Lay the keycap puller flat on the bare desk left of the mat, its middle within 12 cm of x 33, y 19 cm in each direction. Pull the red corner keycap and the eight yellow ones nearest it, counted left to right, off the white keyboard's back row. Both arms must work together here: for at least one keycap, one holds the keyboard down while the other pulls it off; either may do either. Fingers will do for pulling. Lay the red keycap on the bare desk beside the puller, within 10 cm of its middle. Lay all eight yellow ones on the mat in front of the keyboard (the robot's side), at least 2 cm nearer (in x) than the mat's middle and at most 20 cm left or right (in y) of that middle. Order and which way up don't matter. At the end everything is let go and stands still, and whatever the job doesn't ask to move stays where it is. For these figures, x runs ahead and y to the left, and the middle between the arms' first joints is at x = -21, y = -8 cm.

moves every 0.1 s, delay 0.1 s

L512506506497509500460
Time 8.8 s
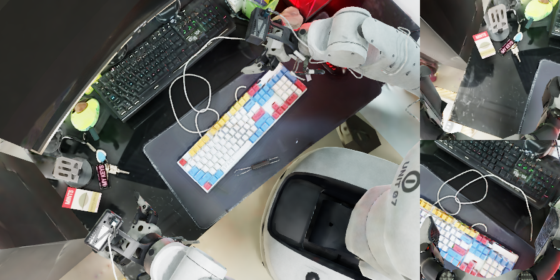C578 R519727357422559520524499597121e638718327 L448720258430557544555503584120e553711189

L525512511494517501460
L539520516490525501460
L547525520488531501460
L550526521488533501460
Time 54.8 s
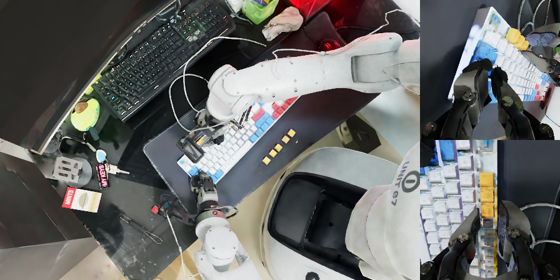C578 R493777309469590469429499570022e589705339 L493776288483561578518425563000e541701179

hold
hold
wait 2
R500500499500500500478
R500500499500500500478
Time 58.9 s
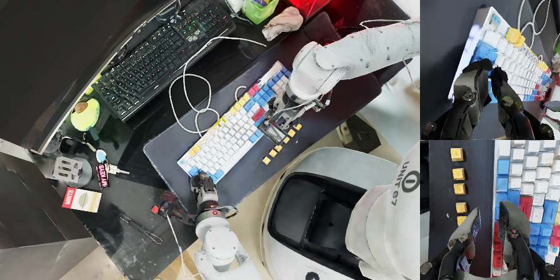C578 R539770318471590468426500567022e632704358 L493776288483561578518425563000e541701179

R429499490
R429499490500502500500
R432499490
R436498490
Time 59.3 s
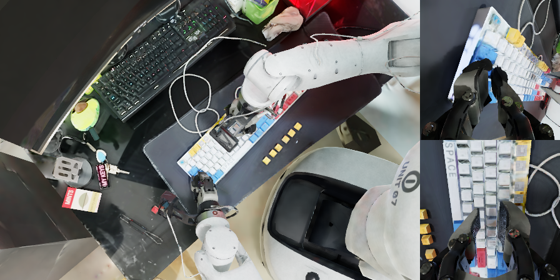C578 R511770314470590468428500570022e607709348 L493776288483561578518425563000e541701179

R452506485
R466513480
R482517483
R489514489
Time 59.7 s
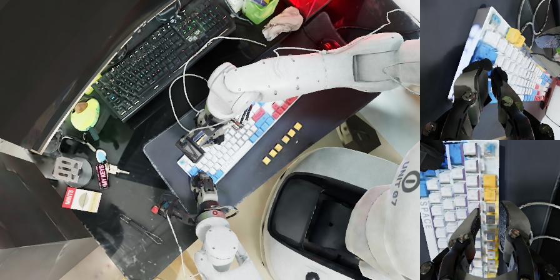C578 R493774307469590468428500570022e589705339 L493776288483561578518425563000e541701179

R494510496
R496506498
R498503499
hold
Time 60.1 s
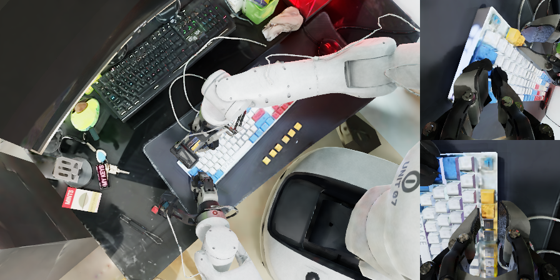C578 R490777306469590469429500570022e585704336 L493776288483561578518425563000e541701179

hold
hold
R501500499500500501478
R501500499500500500478
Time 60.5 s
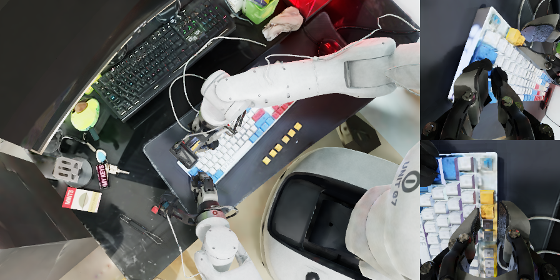C578 R490778305469590469428500570018e585704336 L493776288483561578518425563000e541701179

R499499501500501500486
R499499501500501500486
R499500501500500500486
R499496501 L500502500
R499491501 L500503500
R499482502 L500503500
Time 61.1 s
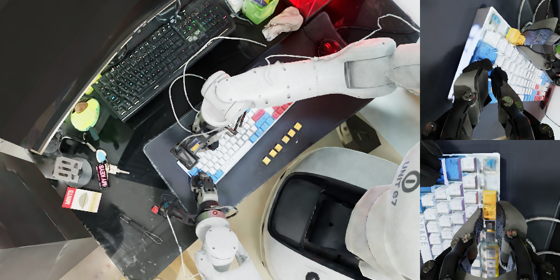C578 R490777305470590468428500570014e585704336 L493776288483561578519424563000e541701179

R498476504 L500503499
R520481507 L500501499
R543487510 L500500499
R564499514500498500490
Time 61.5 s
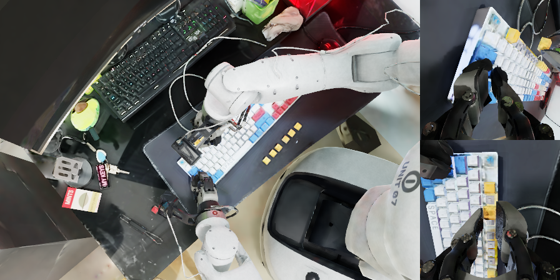C578 R495768308469590469429500570014e591705340 L493776288483561578519424563000e541702179

R569502516
R571503518500498499490
R571503517
R570503517500498499490
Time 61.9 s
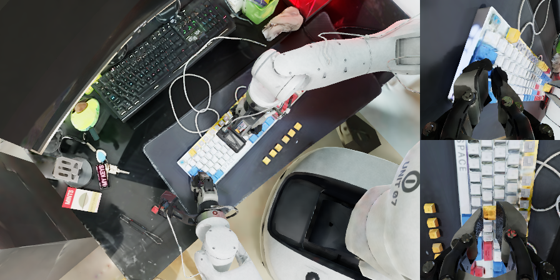C578 R521768315469589468427499569014e616708352 L493776288483561578518425563000e541701179

R571503516
R572503517501498499490
R572503517
R567513516500498499490
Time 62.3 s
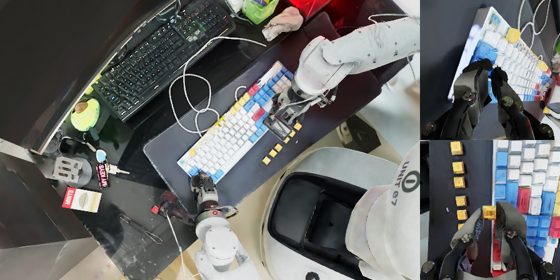C578 R548768322469589468426499568014e640699362 L493776288483561578518425563000e541701179

R563523514
R541533508500499497490
R520537501500499497490
R505525497
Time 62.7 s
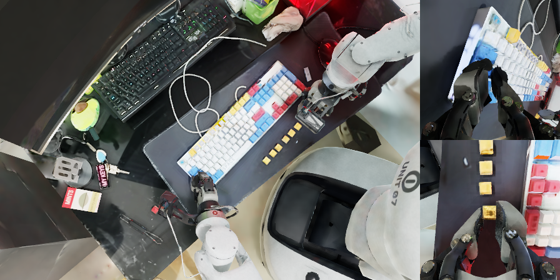C578 R566777328470590468425498566014e654687367 L493776288483561578518425563000e541701179

R503513497
R501505498
R502502498
R502501498
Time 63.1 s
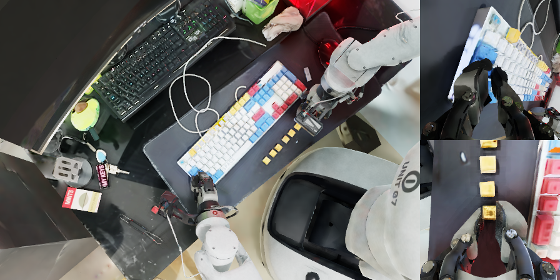C578 R567782328470590468425499567014e653690365 L493776288483561578518425563000e541701179

R502501498
R502501498
R502501498
R502501498
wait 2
R501501499500500500514
R501500500500500500508
R500486500500500500505
R498472501
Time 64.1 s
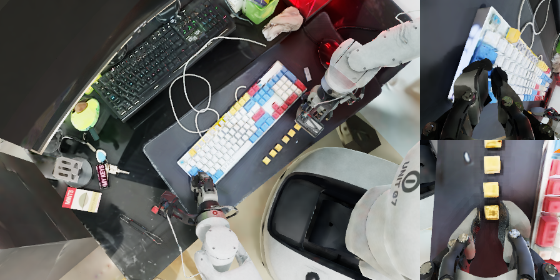C578 R568782327471590467425500566022e653690365 L493776288483561578518425563000e541701179

R479464498
R464464493
R442475488
R433489485500501502500
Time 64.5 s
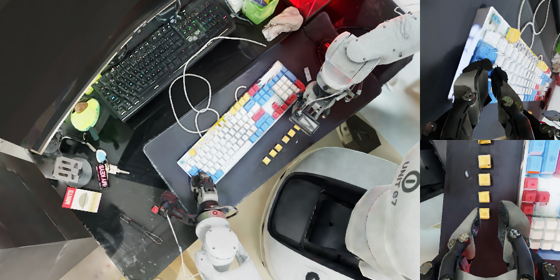C578 R557770324472590468425500566022e646694364 L493776288483561578518425563000e541701179

R430496484499503502500
R429496484500502502500
R431498485500502501500
R430497485
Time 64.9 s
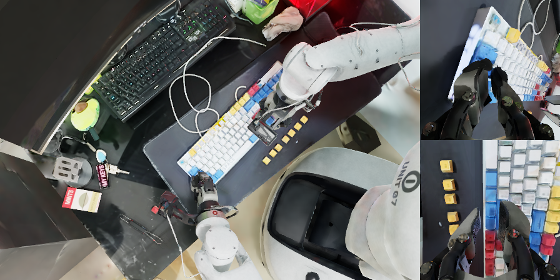C578 R533770318471590468427501568022e627706356 L493776288483561578518425563000e541701179

R432497486500502502500
R432497486
R436498485
R439497487500502500500
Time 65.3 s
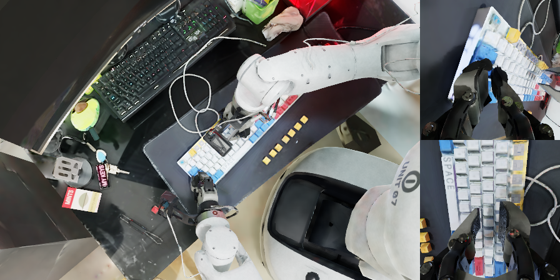C578 R507771311470590468428500569022e603709345 L493776288483561578518425563000e541701179

R452504484
R464512480
R481515484
R489512491
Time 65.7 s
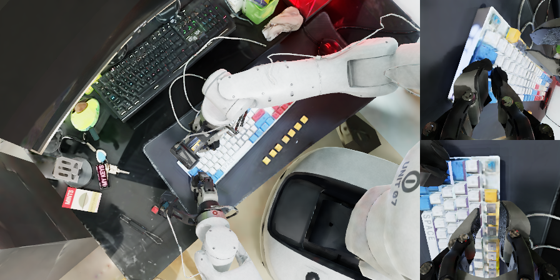C578 R490774304469590469429500570022e585704336 L493776288483561578518425563000e541701179

R493508498
R494505499
R498504500
hold
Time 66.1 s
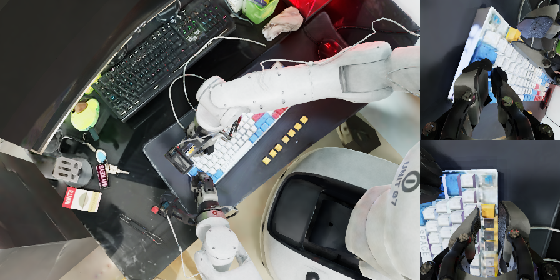C578 R487777302469590469429500570021e582703333 L493776288483561578518425563000e541701179

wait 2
L500502500
L500505500
R500500500500499500478 L500505500
R500500500500499500478 L500504499
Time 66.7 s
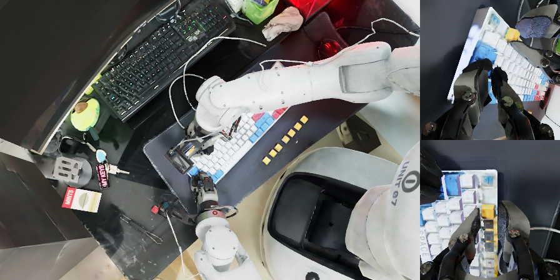C578 R487777302469590469429500570018e581703332 L493776288483560578519424562000e541702179

R499499502500501501486 L500504498
R499499501500501501486 L500504498
R499500501500500500486 L500504498
R499496501 L500504498
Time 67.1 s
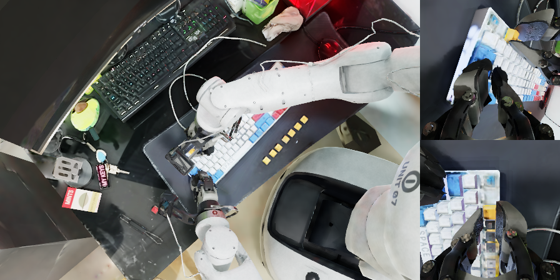C578 R487778302469590469428500570014e582703333 L493776289483560578519424562000e541702179

R499491501 L500504498
R498482502 L500504498
R498476504 L500504498
R519480509 L500503498
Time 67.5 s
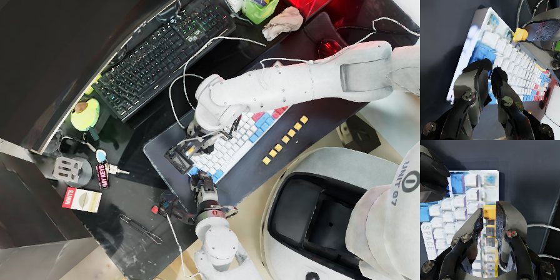C578 R487773302470590469428500570014e583703334 L493776289483560578519424562000e541702179

R540487513 L500501498
R558498518500499500490 L500501498
R563501519 L500501498
R565502522500498500490
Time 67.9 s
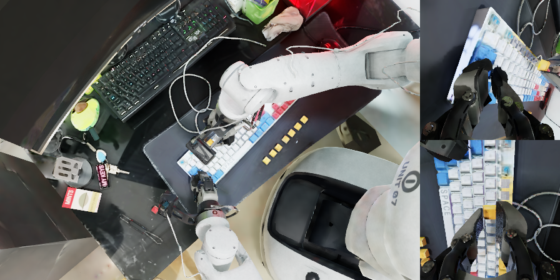C578 R506768309469590468428500569014e602708344 L493776288483561578519424563000e541702179

R566502522
R566501522
R566502521500498500490
R567502521
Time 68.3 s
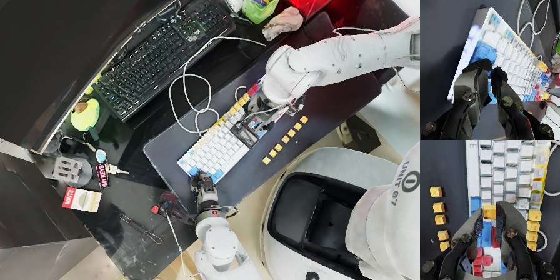C578 R529768317469589468427499568014e624707355 L493776288483561578519424563000e541702179

R567502522
R567502521501498498490
R568502521
R562513520
